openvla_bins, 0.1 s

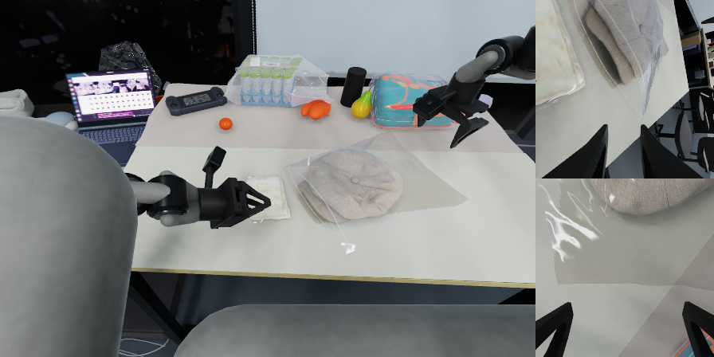R 401 -108 624, -1 70 72, -44 -65 62, 89. L -12 52 522, 82 6 57, 54 -40 -74, 26. Base. Camera 519, 0 -70 -72

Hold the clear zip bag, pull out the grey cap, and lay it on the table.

128 128 128 128 128 128 254 128 128 128 128 128 128 73 132 128 128
